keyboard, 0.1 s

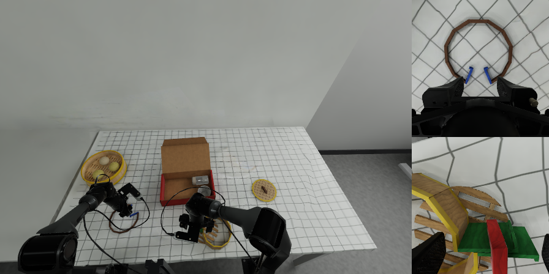R -24 849 248, -1 100 -7, -99 0 16, 83. L -359 852 334, 7 99 8, -76 0 65, 57. Camera 910, 1 73 68, 100 -2 0

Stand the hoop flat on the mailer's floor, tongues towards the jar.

R> r1
